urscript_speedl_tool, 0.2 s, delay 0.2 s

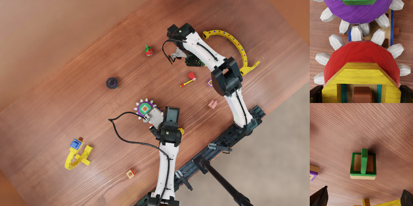R 211 1202 321, 49 87 -9, 18 0 98, 65. L 24 1149 14, -16 97 20, 72 -2 69, 56. Camera 1273, 0 100 9, 100 0 0

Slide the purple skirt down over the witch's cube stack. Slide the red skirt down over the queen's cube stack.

speedl(in_tool([0.000, 0.000, 0.000, 0.00, 0.00, 0.00]), a=5) # right
rq_move(76) # right
speedl(in_tool([-0.013, -0.011, 0.021, 0.05, -0.03, 0.04]), a=5) # left
rq_move(211) # left
